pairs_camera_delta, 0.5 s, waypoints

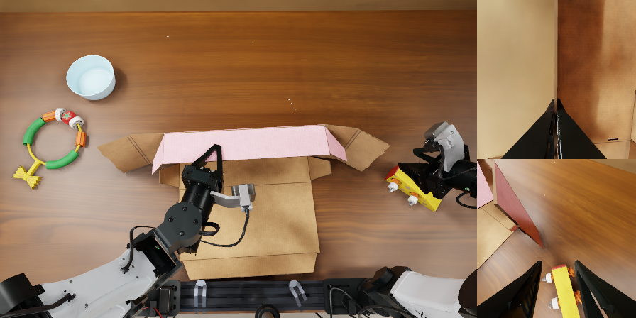R 370 2 706, -47 -27 84, 77 -58 25, 48. L -44 -15 646, 29 -86 41, 1 43 90, 3. Camera 788, 0 -30 -95

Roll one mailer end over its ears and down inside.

R: position x=-14 y=-36 z=+12 rotation rx=+1.3 ry=-0.4 rz=-1.4 grip=+1 | L: position x=+0 y=+0 z=+0 rotation rx=+0.0 ry=+0.1 rz=-0.1 grip=-3
